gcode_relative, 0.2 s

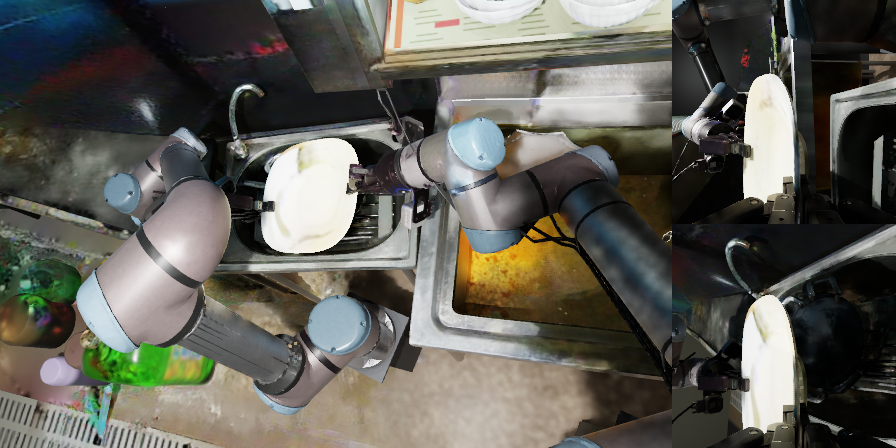R 243 359 315, -22 75 -62, 25 -57 -78, 6. L 162 547 252, 39 -92 -7, 0 8 -100, 6. Camera -1 3 1137, 18 39 -90, 42 -86 -29

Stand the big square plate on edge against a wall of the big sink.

T1 G91 G1 X-0.1 Y0.3 Z0.1 A0.0 B0.0 C0.0 S0.0
T2 G91 G1 X0.0 Y0.0 Z0.0 A0.0 B0.0 C0.0 S40.2
